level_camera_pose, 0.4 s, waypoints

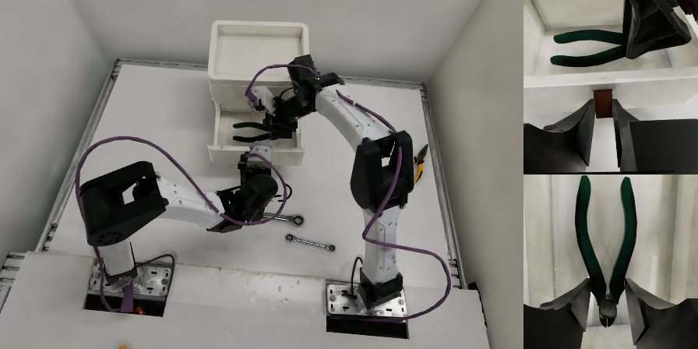R 46 755 539, -66 75 9, 0 -12 99, 40. L 4 757 440, 7 17 98, 100 -1 -7, 18. Camera 896, 2 89 46, 100 -2 0
R512689385434575509500488599040 L501689360507517598600499493018

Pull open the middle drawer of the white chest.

R511695386433573514501482598000 L501689360507517598600499493000
